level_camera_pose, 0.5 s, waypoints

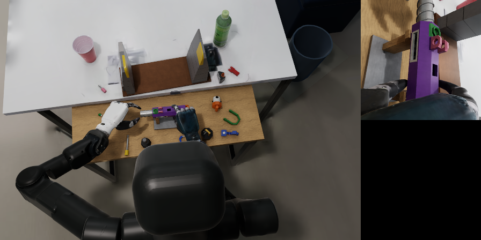R -43 1157 433, -62 56 54, -10 -75 66, 40, tips -20 92 158, -25 153 172, -25 101 110, -42 106 103, -57 111 98. L -179 1111 408, 75 64 18, 13 -41 90, 32, tips 7 93 165, 4 138 181, 26 102 112, 42 102 104, 58 110 101. Camera 1219, -1 95 33, 100 1 0
R489789358438556554490425566040t500500500i500500500m500500500r500500500l500500500 L455778352575564518513459590032t500500500i500500500m500500500r500500500l500500500

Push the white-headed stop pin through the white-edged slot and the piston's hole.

R489790358438557554489426566000 L439771350535592518533470589039t500501500i500499500
